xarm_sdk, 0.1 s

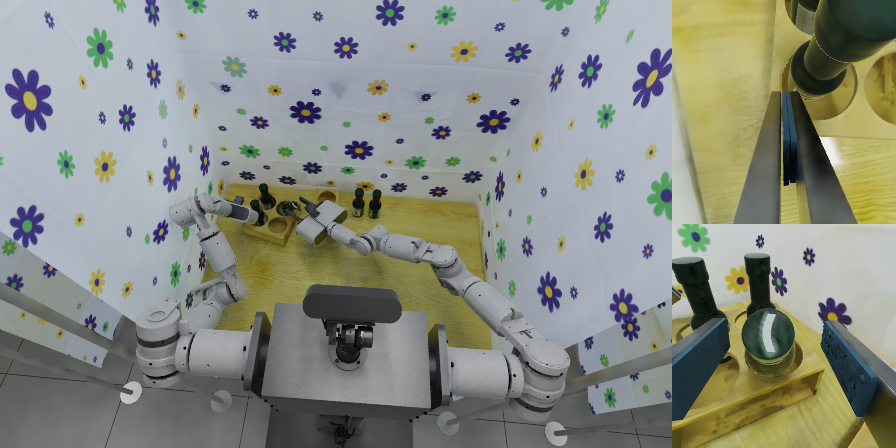R 579 207 134, 60 76 -27, 79 -62 0, 60. L 539 384 110, 42 -8 -90, -21 -98 -1, 0. Camera -172 13 1298, 51 3 -86, 7 -100 0
right.set_servo_cartesian([578.9, 207.0, 134.0, 179.8, -74.5, 52.0])
right.set_gripper_position(540)
left.set_servo_cartesian([538.6, 384.0, 109.8, -179.5, -25.6, -12.4])
left.set_gripper_position(0)

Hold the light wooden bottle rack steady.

right.set_servo_cartesian([579.2, 208.8, 133.4, 180.0, -74.6, 51.9])
right.set_gripper_position(548)
left.set_servo_cartesian([538.5, 383.7, 106.5, -179.7, -25.1, -11.9])
